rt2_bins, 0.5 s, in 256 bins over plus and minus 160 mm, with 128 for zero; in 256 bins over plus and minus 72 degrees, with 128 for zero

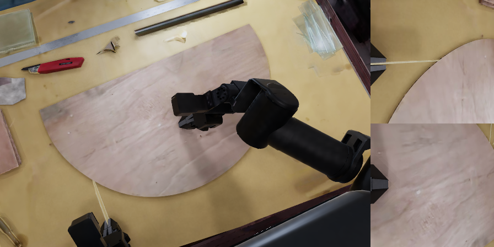R 362 -19 23, 11 55 -83, 99 -17 2, 0. L 180 249 55, 53 5 -85, 9 -100 0, 4. Camera 167 57 822, 24 -9 -97, -37 -93 0

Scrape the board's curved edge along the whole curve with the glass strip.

0 128 128 128 128 128 128 255 118 117 128 129 128 130 255
